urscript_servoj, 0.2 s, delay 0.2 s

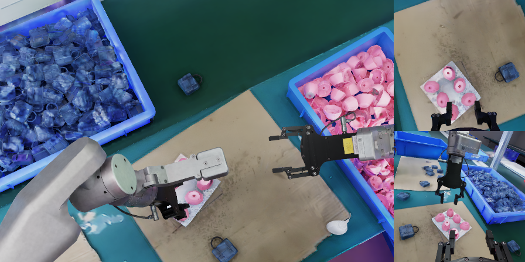R joints 72 89 -119 -106 45 -43 25, 318 -213 180, 39 89 -24, 91 -32 28, 49. L joints -80 32 95 -100 -39 46 -45, 345 -25 108, -7 -41 -91, -98 18 -1, 37. Camera 169 26 1011, 29 -14 -95, -45 -89 0
servoj([1.2617, 1.5481, -2.0758, -1.8426, 0.7875, -0.7532, 0.4340]) # right
rq_move(76) # right
servoj([-1.3962, 0.5499, 1.6660, -1.7530, -0.6786, 0.8061, -0.7878]) # left
rq_move(119) # left

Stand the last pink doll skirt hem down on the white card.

servoj([-1.4150, 0.5753, 1.6604, -1.7703, -0.6840, 0.8082, -0.8047]) # left
